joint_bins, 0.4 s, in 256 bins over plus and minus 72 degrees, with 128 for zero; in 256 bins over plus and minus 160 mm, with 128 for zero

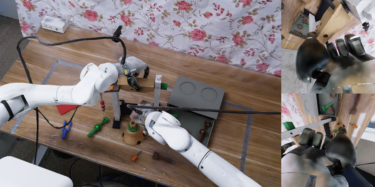R joints 18 -77 -84 -141 -32 1 41, 452 -103 216, 12 -17 -98, -68 -73 4, 39, tips -1 -147 240, 0 -196 241, 9 -149 145, 31 -152 138, 49 -153 126. L joints -8 30 71 -119 45 59 -61, 580 -42 299, 3 -20 -98, 100 7 1, 41, tips -35 147 228, -35 200 226, -17 159 128, 3 162 122, 21 171 111. Camera -113 -283 1311, 53 19 -83, 33 -94 0

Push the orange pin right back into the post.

113 133 118 136 100 141 108 110 128 128 128 128 128 128 128 128 128 128 128 128 128 128 128 128 128 128 128 128 128 128 72 128 128 128 128 128 128 128 128 128 128 128 128 128 128 128
